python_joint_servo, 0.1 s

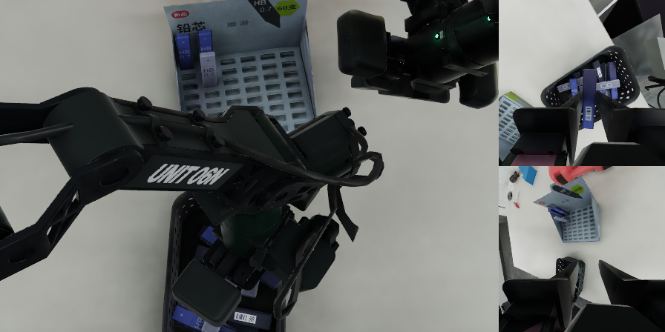R joints 8 110 60 -22 -26 14, 357 -158 203, 17 47 -87, 5 -88 -47, 32. L joints -59 133 77 -37 4 68, 192 -24 113, -7 -1 -100, -81 58 5, 18. Camera -13 -13 838, 40 -2 -92, -2 -100 1
right.servo_j([0.147, 1.925, 1.048, -0.392, -0.446, 0.248])
right.gripper.move(0.032)
left.servo_j([-1.027, 2.329, 1.339, -0.640, 0.067, 1.183])
left.gripper.move(0.018)

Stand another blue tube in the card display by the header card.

right.servo_j([0.164, 1.939, 1.085, -0.464, -0.469, 0.124])
right.gripper.move(0.033)
left.servo_j([-1.001, 2.268, 1.261, -0.538, 0.108, 1.353])
left.gripper.move(0.000)
